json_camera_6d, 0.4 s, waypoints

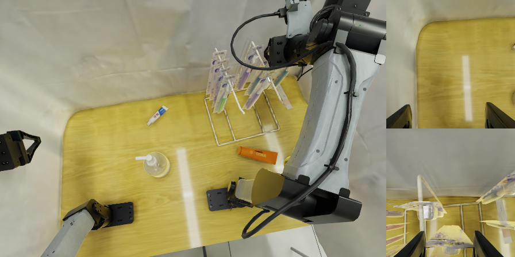R 215 -202 492, -12 -33 93, 98 -18 6, 41. L -382 32 410, -10 -19 98, 99 -15 7, 61. Camera 723, -1 -32 -95
{"right": {"position": [0.215, -0.202, 0.492], "rotation": [-0.145, -0.926, -0.350, 0.982, -0.177, 0.062], "gripper": 0.041}, "left": {"position": [-0.382, 0.032, 0.410], "rotation": [-0.132, -0.970, -0.206, 0.987, -0.149, 0.068], "gripper": 0.061}}

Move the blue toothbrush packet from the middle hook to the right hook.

{"right": {"position": [0.250, -0.180, 0.474], "rotation": [-0.189, -0.919, -0.346, 0.964, -0.241, 0.112], "gripper": 0.037}, "left": {"position": [-0.382, 0.032, 0.410], "rotation": [-0.131, -0.969, -0.207, 0.986, -0.149, 0.069], "gripper": 0.062}}
